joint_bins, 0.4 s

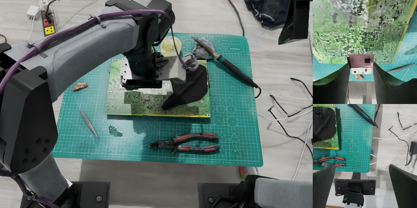R joints -10 86 111 -88 -6 -10, 277 -269 316, 48 2 -88, 3 -100 0, 87. L joints -33 109 85 -65 0 59, 303 67 85, 2 -2 -100, -100 3 -2, 36. Camera 23 -8 631, 36 1 -93, 1 -100 -1

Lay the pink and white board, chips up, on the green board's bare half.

128 128 128 128 128 128 255 128 134 116 148 128 129 67
